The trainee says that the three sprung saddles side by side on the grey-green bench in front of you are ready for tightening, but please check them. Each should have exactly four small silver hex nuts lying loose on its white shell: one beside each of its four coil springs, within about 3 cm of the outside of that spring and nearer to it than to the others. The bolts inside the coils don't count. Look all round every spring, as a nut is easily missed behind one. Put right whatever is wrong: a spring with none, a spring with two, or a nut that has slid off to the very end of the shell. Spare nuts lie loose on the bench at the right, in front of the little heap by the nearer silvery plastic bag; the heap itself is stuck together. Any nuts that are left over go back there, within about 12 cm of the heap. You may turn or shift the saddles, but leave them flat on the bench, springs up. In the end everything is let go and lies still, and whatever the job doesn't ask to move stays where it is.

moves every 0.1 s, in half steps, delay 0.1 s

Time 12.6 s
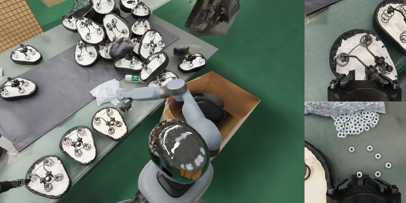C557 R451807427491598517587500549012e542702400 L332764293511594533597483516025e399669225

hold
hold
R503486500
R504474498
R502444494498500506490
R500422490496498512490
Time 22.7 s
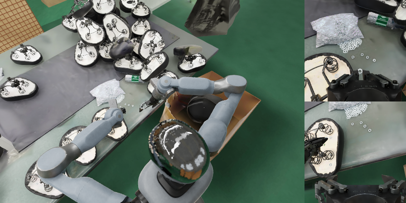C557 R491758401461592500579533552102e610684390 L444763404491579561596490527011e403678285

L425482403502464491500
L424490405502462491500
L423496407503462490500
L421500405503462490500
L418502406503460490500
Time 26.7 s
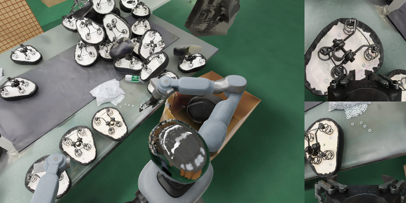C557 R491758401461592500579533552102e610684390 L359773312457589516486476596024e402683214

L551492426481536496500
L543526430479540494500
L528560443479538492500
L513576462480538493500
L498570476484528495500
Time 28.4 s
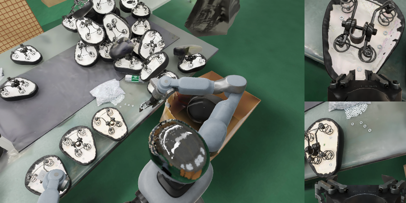C557 R491758401461592500579533552102e610684390 L368791294471595511532499595024e407683204

L493508500
L494508498
L496508499
L496510502
L496506499
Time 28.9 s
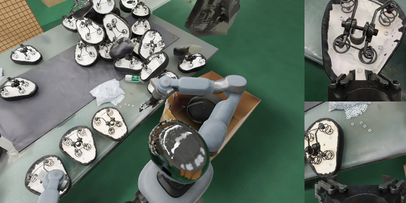C557 R491758401461592500579533552102e610684390 L367792294471595511532499595024e406683205

L497506498
L498510499
L501512498
L501512498
L500500500
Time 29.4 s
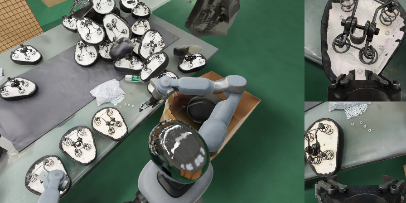C557 R491758401461592500579533552102e610684390 L367794294471595511532499595024e406684206

L500500500
hold
hold
L500500500500500500483
L500500500500500500483
L501502498500500500489
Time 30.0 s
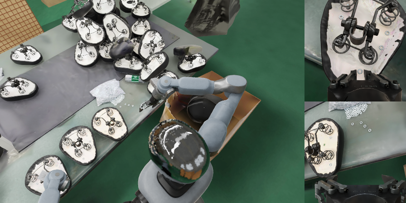C557 R491758401461592500579533552102e610684390 L367794295471595511532499595012e406684206

hold
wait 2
L499490494
L497478490497500500490
L479474474500492507490
L464476468504486511490
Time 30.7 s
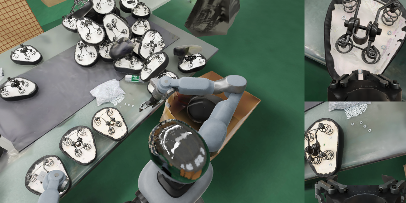C557 R491758401461592500579533552102e610684390 L366792292470595509531501595012e407683204

L462490464503488512490
L465498473504490511490
L476508482502494507490
L481512486
L488512493
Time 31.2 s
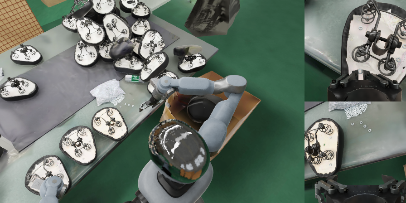C557 R491758401461592500579533552102e610684390 L357792285461592509523500597012e410684199

L490510497
L494506501
L496500502
hold
hold
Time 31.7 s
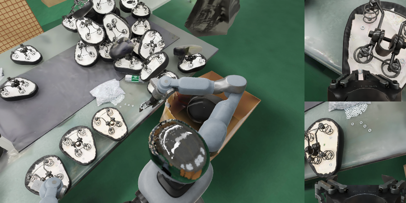C557 R491758401461592500579533552102e610684390 L357793285461592509523501597012e409684200

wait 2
L497498500502498501514
L497498500502498501513
L504488498500500500510
L510478497
L515460496
L521446496
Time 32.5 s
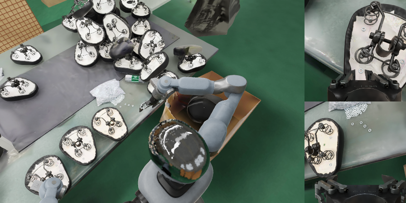C557 R491758401461592500579533552102e610684390 L357790284460591508522501597024e411684198

L533420490
L541400486
L542394487503502500540
L542398487503502500540
L534420491503500500540
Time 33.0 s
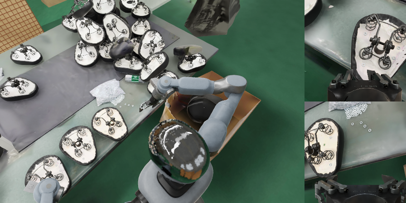C557 R491758401461592500579533552102e610684390 L365768278461592507522502598044e420684187

L525442496503500500540
L514472501503502500538
L506492502503502500525
L504500501501500498511
hold
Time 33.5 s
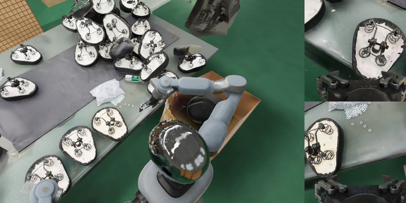C557 R491758401461592500579533552102e610684390 L369758277460591509522500598102e424686183

hold
hold
hold
hold
hold
hold
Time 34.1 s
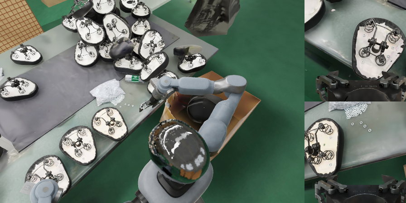C557 R491758401461592500579533552102e610684390 L369758277461592509522500598103e424686183

hold
hold
hold
hold
hold
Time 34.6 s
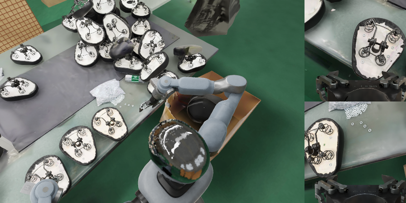C557 R491758401461592500579533552102e610684390 L369758277461592509522500598103e424686183

hold
hold
hold
hold
hold
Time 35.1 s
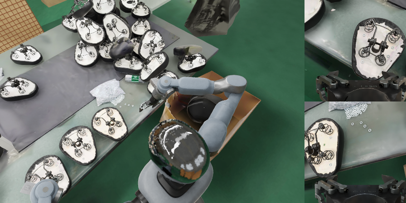C557 R491758401461592500579533552102e610684390 L369758277461592509522500598103e424686183

done
